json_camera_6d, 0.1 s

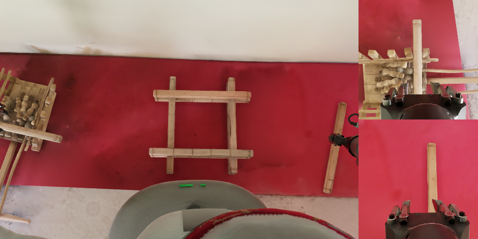R 573 71 1176, 9 -6 99, 97 24 -7, 45. L -571 11 1057, -4 27 96, -21 94 -27, 46. Camera 1247, 0 -27 -96
{"right": {"position": [0.573, 0.071, 1.176], "rotation": [0.237, -0.969, -0.077, 0.968, 0.242, -0.070], "gripper": 0.045}, "left": {"position": [-0.571, 0.011, 1.057], "rotation": [0.976, 0.216, -0.019, -0.214, 0.940, -0.268], "gripper": 0.046}}

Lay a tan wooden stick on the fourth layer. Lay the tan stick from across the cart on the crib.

{"right": {"position": [0.584, 0.075, 1.177], "rotation": [0.247, -0.966, -0.078, 0.965, 0.252, -0.068], "gripper": 0.046}, "left": {"position": [-0.584, 0.008, 1.057], "rotation": [0.977, 0.214, -0.011, -0.209, 0.941, -0.266], "gripper": 0.045}}
